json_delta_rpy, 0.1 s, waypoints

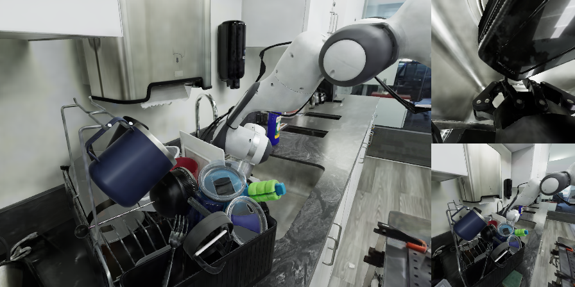R 654 -33 38, 10 49 -87, -99 5 -9, 46. Camera 248 568 586, 54 -77 -35, -82 -58 0

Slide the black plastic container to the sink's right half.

{"arm": {"position": {"x": -31.3, "y": -100.8, "z": 4.0}, "rotation": {"roll": -3.2, "pitch": 1.7, "yaw": 0.9}}}
